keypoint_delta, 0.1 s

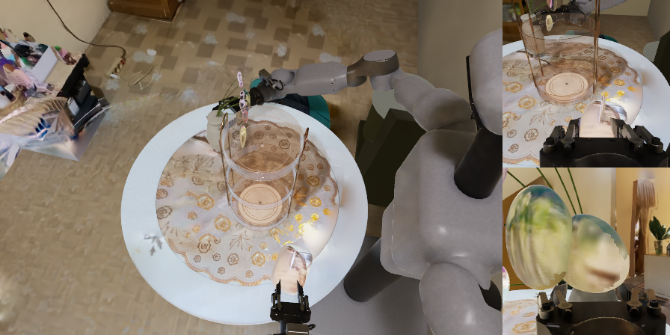R -127 986 752, -78 0 -62, -62 0 78, 69. L 92 947 210, 5 57 82, 100 0 -6, 41. Camera 1140, 0 86 50, 100 0 0

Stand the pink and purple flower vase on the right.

R545503525474500534525501470 L500500500495500500504500499
